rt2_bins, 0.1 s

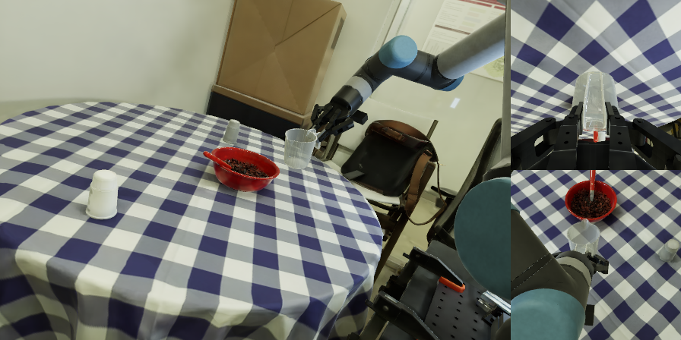R 554 -286 127, 10 65 -75, -99 15 1, 23. Camera 205 503 316, 50 -78 -37, -74 -61 28

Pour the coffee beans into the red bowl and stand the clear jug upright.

0 128 127 119 140 126 128 255
